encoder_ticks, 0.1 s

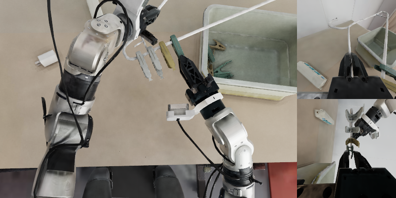R joints -27 -25 -2 -20 -56 -20 33, 365 -67 203, 84 54 -3, -4 13 99, 13. L joints -92 16 -14 46 -27 60 -20, 475 0 212, 68 -55 -48, -59 -80 7, 6. Camera 151 12 701, 24 -2 -97, 7 -100 4
1746,1763,2021,1825,1416,1824,2427,13,1003,2230,1887,2572,1746,2726,1816,6

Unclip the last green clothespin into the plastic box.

1743,1761,2019,1820,1419,1824,2433,5,1003,2230,1887,2572,1746,2726,1816,0
